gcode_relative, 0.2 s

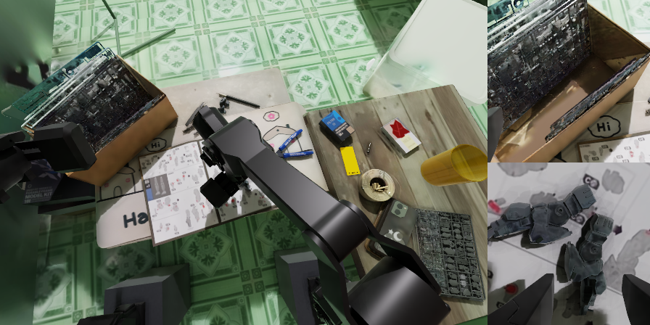R 296 -63 47, 0 -1 -100, 61 -79 1, 36. L 352 230 280, 75 2 -66, 2 -100 0, 86. Camera 177 -56 584, 29 -4 -96, -13 -99 0

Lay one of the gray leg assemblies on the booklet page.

T1 G91 G1 X0.4 Y-0.7 Z0.1 A0.0 B0.0 C0.0 S36.7
